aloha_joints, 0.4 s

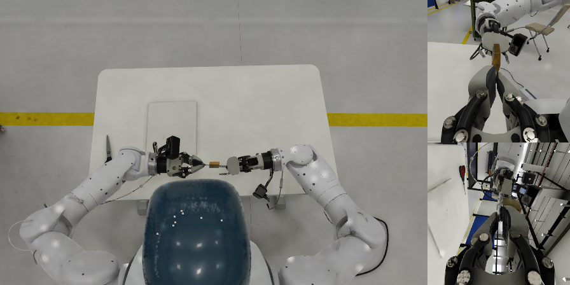R joints -45 -41 26 -80 -124 24 -70, 365 -81 220, -19 98 -3, -17 0 99, 7. L joints 51 -44 -29 -92 42 -50 14, 365 11 232, 1 -100 1, -99 -1 11, 2. Camera 29 -18 1306, 36 -1 -93, 2 -100 2
[0.896, -0.771, -0.499, -1.613, 0.739, -0.872, 0.249, 0.01, -0.778, -0.711, 0.460, -1.400, -2.163, 0.424, -1.226, 0.05]

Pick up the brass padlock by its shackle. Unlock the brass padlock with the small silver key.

[0.877, -0.629, -0.453, -1.634, 0.651, -0.893, 0.240, 0.00, -0.778, -0.708, 0.461, -1.397, -2.162, 0.425, -1.224, 0.00]
